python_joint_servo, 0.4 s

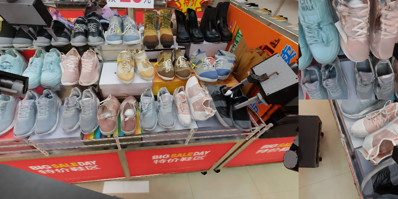R joints 157 -82 -88 -80 57 137 -54, 568 -223 276, -2 57 -82, 100 3 0, 82. L joints -152 -59 104 -98 -38 131 -29, 637 588 359, 34 8 -94, 20 -98 -1, 82. Torso joints 530. Base. Head 13 47. Camera 139 16 638, 67 13 -73, 23 -97 3
right.servo_j([2.734, -1.433, -1.532, -1.388, 0.998, 2.389, -0.934])
right.gripper.move(0.082)
left.servo_j([-2.650, -1.038, 1.823, -1.719, -0.668, 2.294, -0.510])
left.gripper.move(0.082)
torso.move(0.530)
base.move(0.000, 0.000, 0.000)
head.move(0.221, 0.814)

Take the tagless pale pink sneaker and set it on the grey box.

finish()
